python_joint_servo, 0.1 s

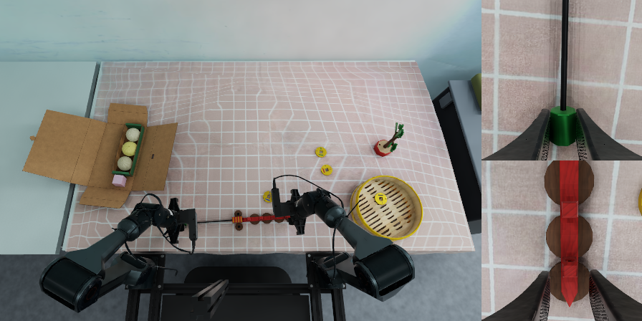R joints 22 81 -30 15 41 -82, 170 -186 29, -1 17 -98, 100 7 0, 29. L joints -25 75 -23 -21 35 77, 145 181 22, 1 -21 -98, -100 -7 1, 19. Camera 6 -21 1016, 35 0 -94, 0 -100 0
right.servo_j([0.392, 1.413, -0.531, 0.267, 0.712, -1.429])
right.gripper.move(0.029)
left.servo_j([-0.445, 1.309, -0.397, -0.368, 0.611, 1.346])
left.gripper.move(0.019)

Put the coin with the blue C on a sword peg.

right.servo_j([0.459, 1.404, -0.680, 0.178, 0.850, -1.147])
right.gripper.move(0.056)
left.gripper.move(0.005)
